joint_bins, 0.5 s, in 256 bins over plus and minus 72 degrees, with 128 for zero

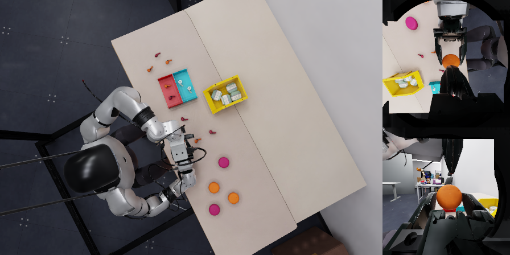R joints -19 -27 15 7 46 -12 67, 254 -22 149, 15 96 25, 99 -16 2, 49. L joints -128 37 -86 4 -53 61 -68, 257 -20 202, -1 -21 -98, -98 17 -3, 0. Camera 290 -60 1077, 3 8 -100, 92 -40 0

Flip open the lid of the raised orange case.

128 128 128 128 128 128 128 19 128 128 128 128 128 128 128 0
